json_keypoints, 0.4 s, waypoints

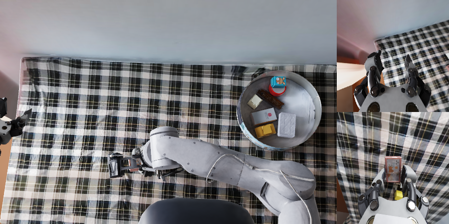R 302 125 47, -8 33 -94, 98 20 -1, 42. L 409 467 217, 82 -21 -53, -26 -97 -1, 60. Camera 187 30 1256, 23 2 -97, 8 -100 0
{"right": {"points": [311.4, 86.1, 159.9, 271.0, 118.7, 47.3, 332.0, 131.4, 46.4]}, "left": {"points": [310.5, 492.3, 281.5, 398.3, 428.1, 217.1, 418.9, 505.0, 217.6]}}

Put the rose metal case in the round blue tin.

{"right": {"points": [335.9, -4.9, 218.4, 326.1, 36.1, 105.6, 346.1, 36.2, 105.7]}, "left": {"points": [310.5, 492.6, 281.3, 398.3, 428.2, 217.0, 418.9, 505.2, 217.5]}}
